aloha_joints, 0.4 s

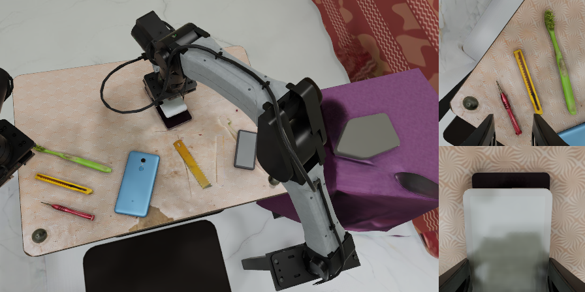R joints 29 137 120 -60 3 14, 458 -63 58, 23 7 -97, 26 -97 0, 56. L joints -16 94 81 -73 -7 -56, 299 244 153, 9 10 -99, 65 -76 -1, 29. Camera 62 1 728, 33 -21 -92, -25 -96 14
[-0.279, 1.633, 1.408, -1.278, -0.116, -0.982, 0.30, 0.511, 2.392, 2.094, -1.040, 0.053, 0.241, 0.57]

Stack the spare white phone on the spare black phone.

[-0.279, 1.633, 1.408, -1.278, -0.116, -0.982, 0.30, 0.501, 2.401, 2.000, -0.932, 0.044, 0.233, 0.47]
